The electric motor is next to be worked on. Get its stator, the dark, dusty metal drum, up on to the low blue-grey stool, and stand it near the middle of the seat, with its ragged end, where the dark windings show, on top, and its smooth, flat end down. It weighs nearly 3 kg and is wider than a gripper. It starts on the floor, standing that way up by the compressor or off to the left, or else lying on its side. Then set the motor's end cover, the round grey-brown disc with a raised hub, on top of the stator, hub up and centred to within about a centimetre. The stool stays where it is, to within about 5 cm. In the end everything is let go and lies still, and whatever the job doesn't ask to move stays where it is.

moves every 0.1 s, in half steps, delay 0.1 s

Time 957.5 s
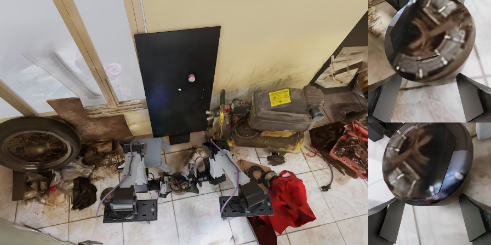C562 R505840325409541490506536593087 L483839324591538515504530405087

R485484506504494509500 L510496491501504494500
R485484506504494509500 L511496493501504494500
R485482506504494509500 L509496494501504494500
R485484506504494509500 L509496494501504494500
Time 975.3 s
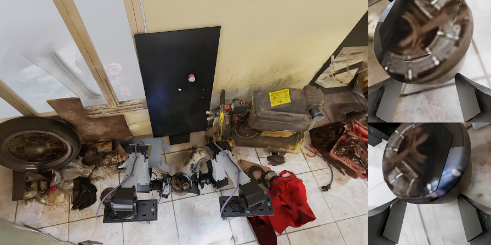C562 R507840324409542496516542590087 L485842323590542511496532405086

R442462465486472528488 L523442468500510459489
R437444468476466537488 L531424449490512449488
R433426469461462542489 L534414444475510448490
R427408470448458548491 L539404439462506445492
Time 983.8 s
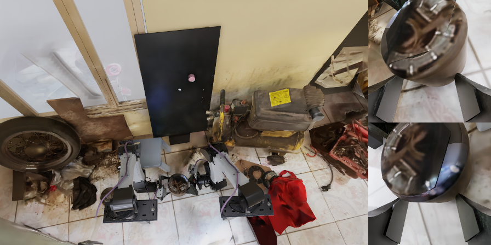C562 R505841322409542497516542589076 L482840322594531511498539408081

R483484508504494509500 L518486489500506490500
R483484508504494509500 L518486489498506490500
R483484508504494509500 L518486489500506490500
R483484508504494509500 L518486489500506490500
R483484508504494509500 L518486489498506490500
R483484508504494509500 L518486489498506490500
R483484508504494509500 L518486489500506490500
R476486504504492507511 L517490492498504492514
R469488501502490508511 L515494494499504494507
R467490500499490506507 L514496497501504496505
R471492499497492505500 L512498499
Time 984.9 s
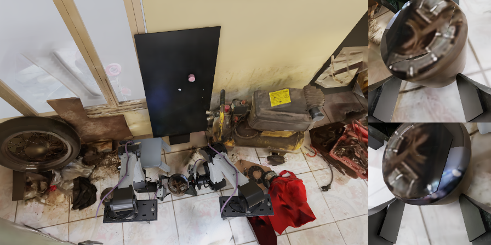C562 R504840322409541496515542590087 L482840322594531511498538408087

R477496499497494503500 L516498498503506495500
R483498498494498501500 L520496497505508497500
R487500497492500500500 L524496496505512497500
R487500497492500500500 L524496496507512496500
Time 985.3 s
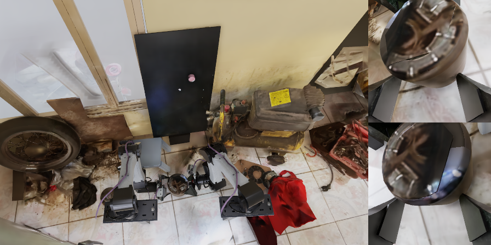C562 R503840322409542496515542589088 L482840322594532511498537407087

R487500497492500500500 L524494496507510496500
R487500497492498500500 L524494496507510496500
R487500497492498500500 L522494497507510496500
R487500497492500500500 L522494497507512494500
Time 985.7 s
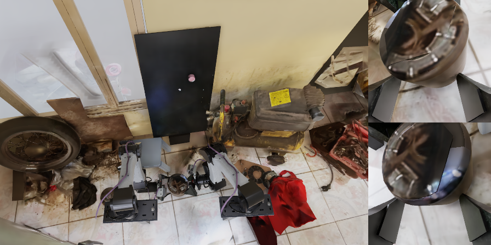C562 R503840322409542496515542589088 L482840322594532511498537407087

R487500497492500500500 L522494497507512494500
R487500497492498500500 L524494496507512494500
R487500497492498500500 L524494496507512494500
R487500497492500500500 L522494497507512494500
R487500497492500500500 L522494497507512494500
R487500497492498500500 L524494496507512494500
R487500497492498500500 L524494496507512494500
R487500497492500500500 L522494497507512494500
R469476501487490513494 L531470476499510480495
R450450506481480525494 L539448456490508465495
R438426509469474534486 L543424448479506454487
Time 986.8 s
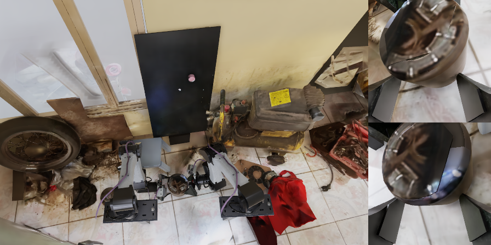C562 R503840322409542496515542589088 L482840322594532511498537407087

R429404511457468543486 L547398439468504444487
R435398495443464547487 L544398442453498443487
R500500500500500500491 L500500500500500500490
R500500500500500500494 L500500500500500500492
